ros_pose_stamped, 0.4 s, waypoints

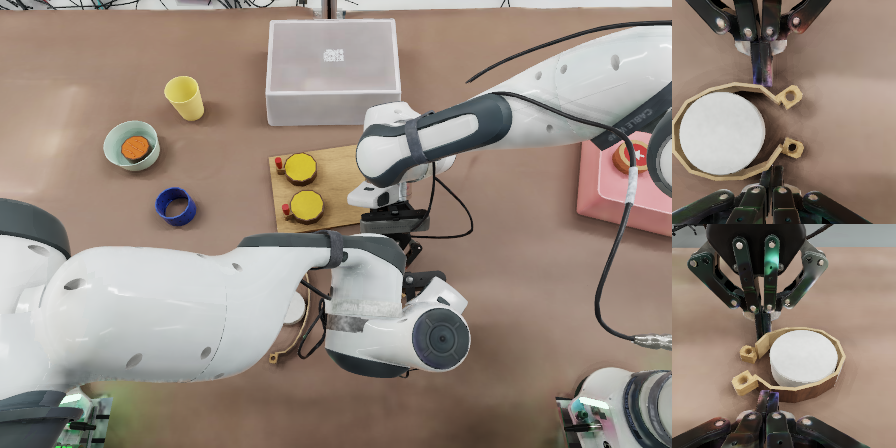R 234 -121 16, -79 -6 -61, -8 100 0, 0. L 140 -140 21, 19 0 -98, 7 -100 1, 0. Camera 19 -15 867, 37 1 -93, 0 -100 0
right_pose: {position: {x: 0.2344, y: -0.1208, z: 0.0160}, orientation: {x: 0.037, y: -0.898, z: 0.016, w: 0.439}}
right_gripper: {position: 0.0000}
left_pose: {position: {x: 0.1403, y: -0.1400, z: 0.0207}, orientation: {x: 0.995, y: 0.037, z: 0.095, w: 0.004}}
left_gripper: {position: 0.0000}

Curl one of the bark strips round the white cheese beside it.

right_pose: {position: {x: 0.2080, y: -0.1383, z: 0.0229}, orientation: {x: 0.043, y: -0.899, z: 0.018, w: 0.436}}
right_gripper: {position: 0.0002}
left_pose: {position: {x: 0.1613, y: -0.1439, z: 0.0158}, orientation: {x: 0.992, y: 0.037, z: 0.124, w: -0.009}}
